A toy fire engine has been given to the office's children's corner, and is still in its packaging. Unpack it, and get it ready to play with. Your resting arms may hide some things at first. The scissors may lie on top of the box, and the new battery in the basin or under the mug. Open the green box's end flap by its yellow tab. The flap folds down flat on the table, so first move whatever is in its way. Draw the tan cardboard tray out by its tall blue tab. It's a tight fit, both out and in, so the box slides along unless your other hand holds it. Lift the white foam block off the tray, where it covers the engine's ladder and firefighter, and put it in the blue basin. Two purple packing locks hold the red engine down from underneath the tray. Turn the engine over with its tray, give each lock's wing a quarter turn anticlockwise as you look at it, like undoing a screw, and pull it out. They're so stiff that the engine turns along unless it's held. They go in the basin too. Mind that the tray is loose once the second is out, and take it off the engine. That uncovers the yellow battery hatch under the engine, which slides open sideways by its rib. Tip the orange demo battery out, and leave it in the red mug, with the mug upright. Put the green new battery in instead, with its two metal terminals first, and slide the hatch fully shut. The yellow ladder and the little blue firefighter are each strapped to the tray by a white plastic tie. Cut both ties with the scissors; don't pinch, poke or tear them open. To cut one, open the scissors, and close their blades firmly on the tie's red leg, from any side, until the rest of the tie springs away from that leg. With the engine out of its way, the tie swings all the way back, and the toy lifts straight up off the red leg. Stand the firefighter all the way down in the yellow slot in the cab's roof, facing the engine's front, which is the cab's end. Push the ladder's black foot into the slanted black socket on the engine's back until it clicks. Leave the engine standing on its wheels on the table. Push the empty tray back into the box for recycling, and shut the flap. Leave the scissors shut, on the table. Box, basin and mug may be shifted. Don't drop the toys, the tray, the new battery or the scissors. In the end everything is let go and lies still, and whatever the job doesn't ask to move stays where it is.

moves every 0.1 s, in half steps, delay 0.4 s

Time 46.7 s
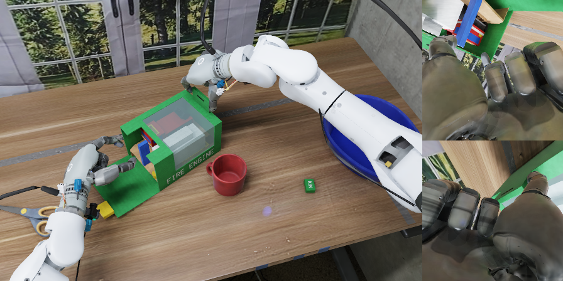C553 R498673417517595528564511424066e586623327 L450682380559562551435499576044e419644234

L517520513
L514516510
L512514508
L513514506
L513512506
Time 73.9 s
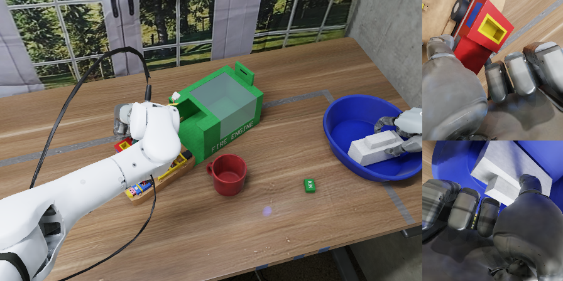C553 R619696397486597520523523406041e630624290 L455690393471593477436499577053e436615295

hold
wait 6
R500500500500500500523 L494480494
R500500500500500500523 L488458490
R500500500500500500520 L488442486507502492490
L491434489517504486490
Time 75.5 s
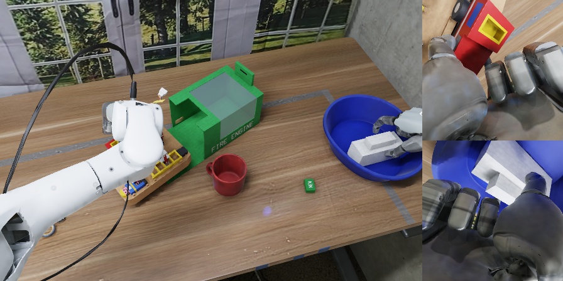C553 R618695397485597520523523406058e631623289 L452682388478596482436500577051e425613289

R472458477490502505500 L499466483514504481490
R460458473485504508500 L503468484515506479490
R449452470482502511500 L495466482517506480490
R467470479488500507500 L495472490512504487490
R467472479488502505500 L497472489510504486490
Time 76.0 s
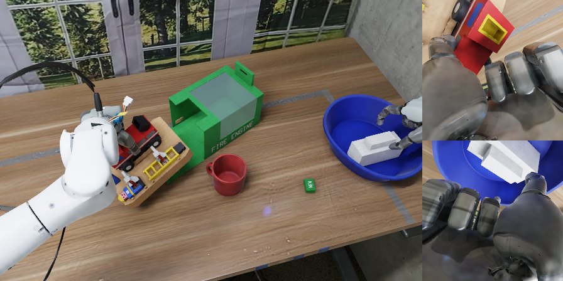C553 R615681392480597515520519404058e635621280 L451674381499600497440502580051e410619270

R458464475484504510500 L500470485512506481490
R445454469484504512500 L495466482515506479490
R465472479488502507500 L493474489512502487490
R461472478488502507500 L495474488512504487490
R454468473483506507500 L501472484513506483490
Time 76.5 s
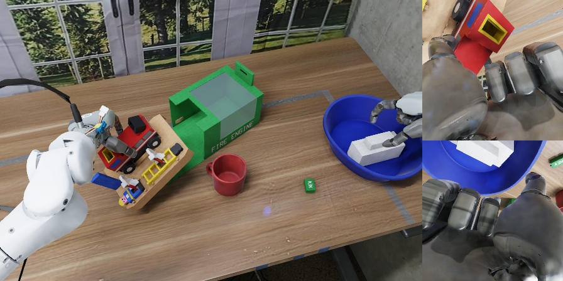C553 R605671387472596503516507402058e638619274 L451670376515599506445503583051e405621256

R441458467483506509500 L496470480514506481490
R459472477489502507500 L495476488510504486490
R459476477488502507500 L498480487510504486490
R452474473483506509500 L499478481513506483490
R439466467480506511500 L494478477514506481490
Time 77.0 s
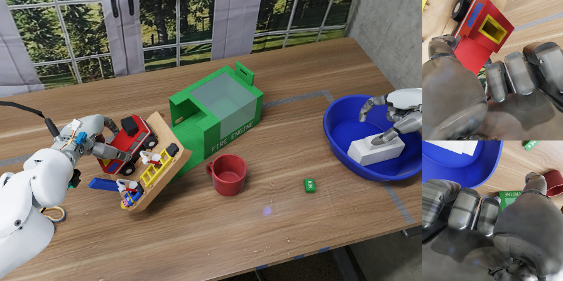C553 R592662380463592490511493401058e640617269 L451665371532594515449503586051e401620242

R457478476488504507500 L492484485508504488490
R455482476488504505500 L496484486508504486490
R446480471483506509500 L501478482512506481490e505504464
R433474465480506511500 L499480475514506481490e506508460
R455484476486504504500 L495488484508502486490
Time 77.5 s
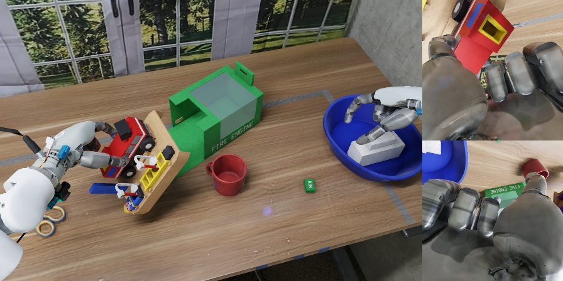C553 R581655374455587480508482402058e641616266 L451662366544587520454503589051e400618231

R453486477486504504500 L499488481508504486490
R444486472481508507500 L503482478512506483490
R431484466481506509500 L504484472515506479490
R451488477488504505500 L499490481508504486490e513524477
R450494479486504504500 L502492480508504486490e517530478
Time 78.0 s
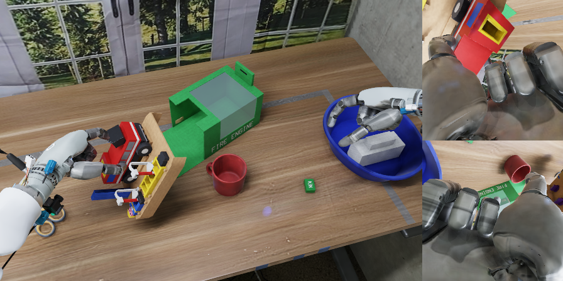C553 R569651368448580471504468405058e641615267 L452659361557578525459501591051e400618224

R439494475481508507500 L505482476514504481490
R428494468479506508500 L509486471515506479490
R451496477486504504500 L504492480509504484490
R451500481487504502500 L506492479509504484490
R437502479482508505500 L513490472512504481490
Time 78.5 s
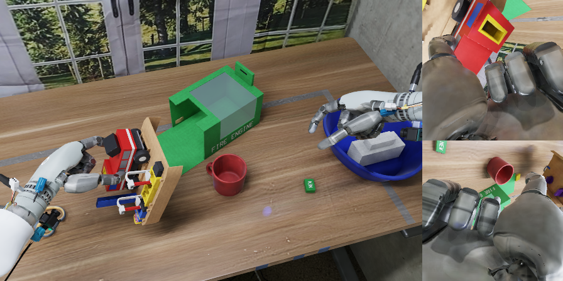C553 R556648363441572464500456410058e641614269 L453657355568568528463499593051e402621219

R427504472479506506500 L517492465513506479490
R451504481486504504500 L509496476509504484490
R451506483487504502500 L511498476511504485490e522532490
R439510481482506503500 L516494469514504481490
R426512475480506504500 L520496462515506479490
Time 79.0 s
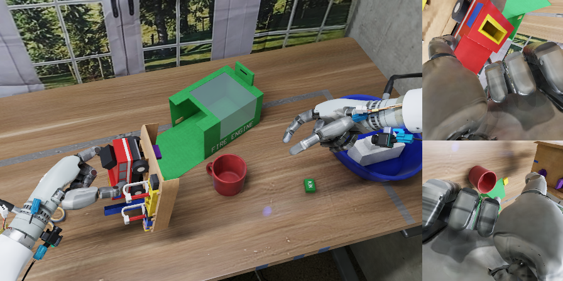C553 R541647357434562457498442419058e639613276 L456656347579554530467495594051e405625215

R450508485487504502500 L512498474508504486490
R450508487486502504500 L514498473509504484490
R440512486484506505500 L521496467514504481490
R428518482480506504500 L527502458517506480490
R450510487487502502500e480500540 L517502472510504486490
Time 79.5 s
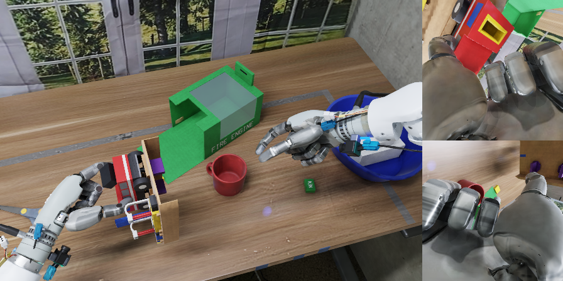C553 R526649353429552452496429429058e634616287 L460657339587539530471491595051e411633213

R449510491486502504500e481490540 L504496493504500493490
R444520498482506503500 L497490503
R433524488478504504500 L499490504
R450516491485502502500e469508534 L499490504
R461512497489502501500e484488531 L499490504
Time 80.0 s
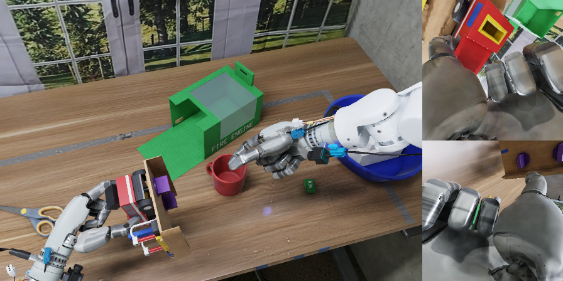C553 R512652350424542450496420440058e627622297 L464658331592527530473486595051e416639213

R466516500490502499500 L499490504
R466516496489500501500 L499490504
R472512496491500501500e490488520 L499490504
R480510498492502500500e501476519 L499492502
R485510500494502498500 L500494500
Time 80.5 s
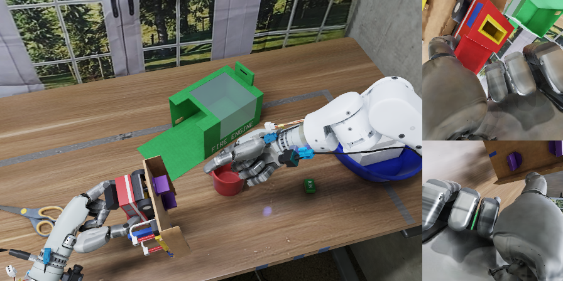C553 R501655348422533447496413450058e620624304 L464658331592527530473486595051e416639213

R486508498 L500494500
R486506498496500501500e500484513 L502494501
R487506496493500502500e502478513 L502494501
R490510499 L500496500
R492508498
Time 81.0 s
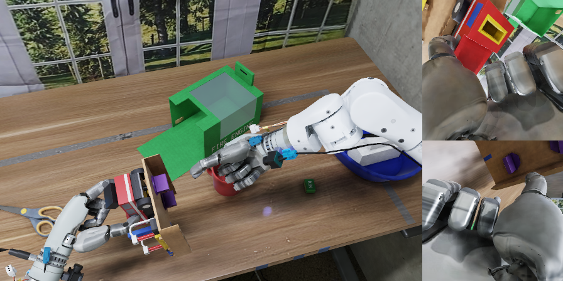C553 R494657348421529446496410456058e617623309 L464657332592526530473486595051e416640213

R496502499
Re503488505
Re505488506
hold
R499502496
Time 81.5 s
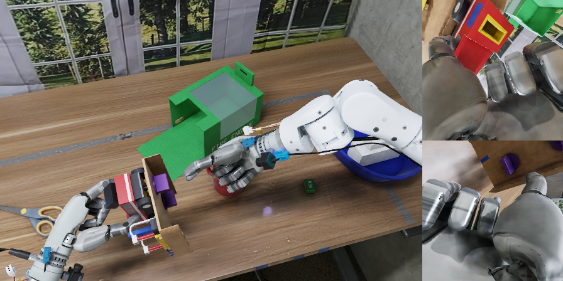C553 R492658348421527445497409459058e616622311 L464657332592526530473486595051e416640213

hold
hold
hold
hold
R482508482497498503472
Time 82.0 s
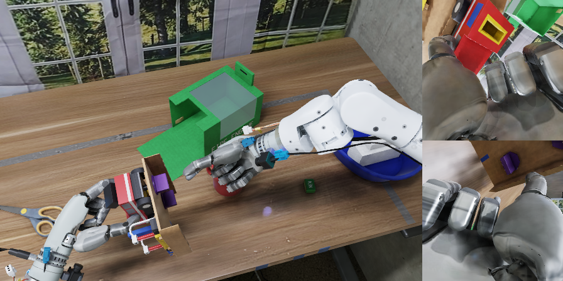C553 R491659348421527446497409459058e616621311 L464657332592526530473486595051e416640213

R467516471496498505472
R464520468494498505489
R471516472
R475512480498498501500e493506504
R479510481e495502503
R485508487
R488504490
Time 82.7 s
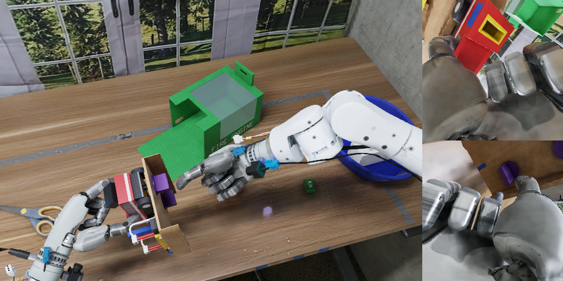C553 R486661344420524444500408461030e614624311 L464657332592526530473486595051e416640213

R486502490
R485502487
R484500485
R484500485
R488500490
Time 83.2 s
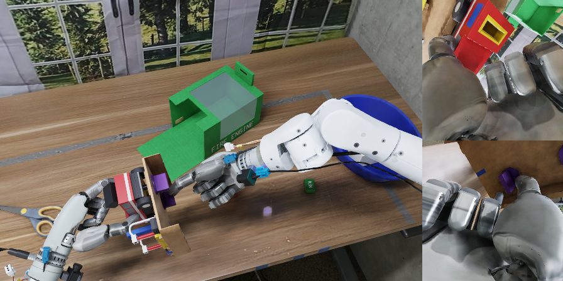C553 R482663341421524444500408461030e612625312 L464657332592526531472486595051e416640213

R494498494
R497498497
R497498497
R497498497
R497496497
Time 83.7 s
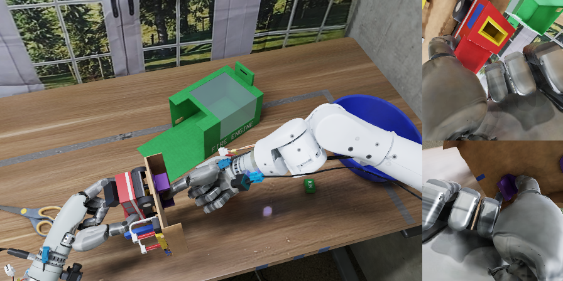C553 R480664339421523444500408461030e610627312 L463656332592526531472485595051e416640213

R496496499
R496498499
R496498499
R498496499
R498496499
R498496499
R498496499
R498496499
R498498499499500502469
R498498499499500502469
R500498500499500502494
L495504503
L495504503
L497504503
L497504503
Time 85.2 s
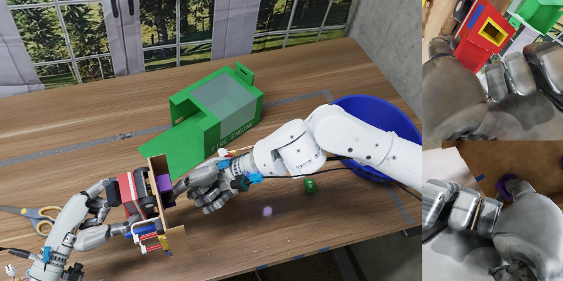C553 R479664338421523443501408462004e610627312 L464656331592525530473485595051e416640213

L495504503
L495504503
L495504503
L495504503
L496504501
L496504501
L498504501
L498504501
L498504501
L498504501
L498504501
L498504501
R500500500517500505500 L497502503494500498490
R502498499533498508500 L499500504490500497490
R504498493539496510500 L502500501489502497490
R503498489539496510500 L499498502487502496490
R502502486537494509500 L499498504487502496490
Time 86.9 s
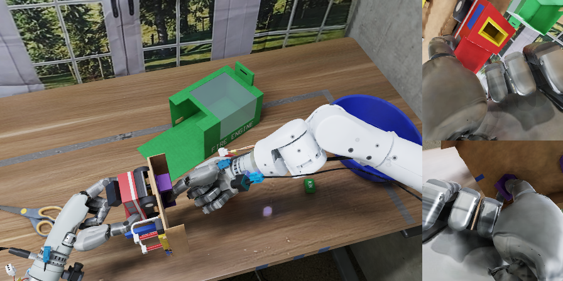C553 R479663339420523444502409460004e611627311 L464656332592525530473486595051e416639213

R501506484537494509500 L496496505489500497490
R502510480537494509500 L494498506489500495490
R501512477535492509500 L494500506487500496490
R499514475535492509499 L496500507487500496490
R499512475534492510499 L496498505487500496490
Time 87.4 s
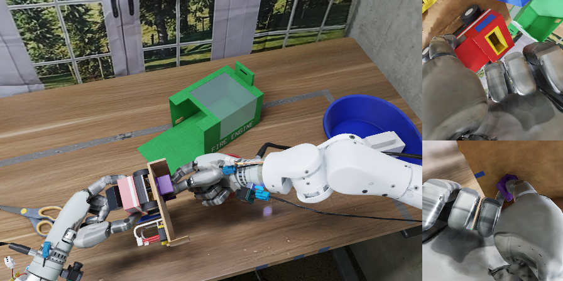C553 R480661341418533453511429431004e619627303 L465656332593526526475495597052e413635212

R497510474534492510499 L496498505489500497490
R497512476534492510499 L498498506489500497490
R495512475534492510499 L498494506489502497490
R496512474534492510499 L498494506489502497490
R495510475534492510499 L498492508491500495490
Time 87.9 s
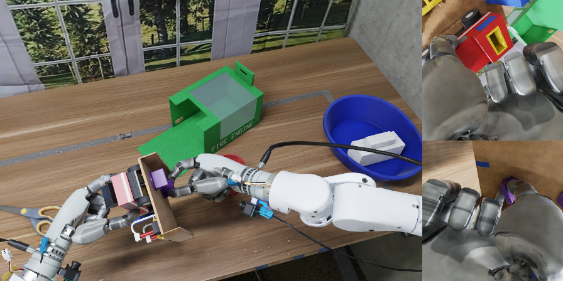C553 R480661341416541464518459411005e624628296 L464656333594525523475507597051e410631211

R493510475534492510498 L498490508491500495490
R493508475534492512498 L498490508489500497490
R493506475534492512498 L498490508489500497490
R493506475536490513498 L498492508490500497490
R493504475536490513498 L498492508491500495490
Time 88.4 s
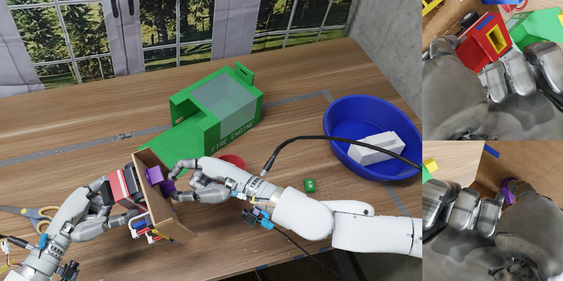C553 R481662341414545478524498403005e624632291 L464657334595525518477519595051e407627211

R492504479519494508498 L498490508
R491500481503496503499 L498490506
R492498479 L498488506
R492498479 L498488506
R491496481 L498488506
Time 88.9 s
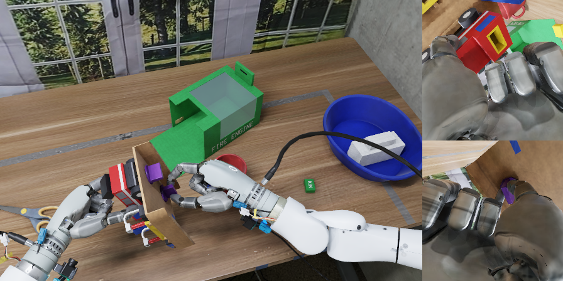C553 R481663340411543488526528408005e621636290 L464657335596524515478529593049e405623211

R491496481 L498488506
R492498479 L498488506
R492498479 L498488506
R491496481 L498488506
R491496481 L498488506
R492498479 L498488506
R492498479 L498488506
R491496481 L496488505
R495496484490498499499 L498488506
R495498488482502497499 L498490506
R500496492483502495499 L499490504
R506496494485502495499 L499490504
R513494498490502497499 L499490504
R521494500 L499492504
R530494505 L496492505e508510494
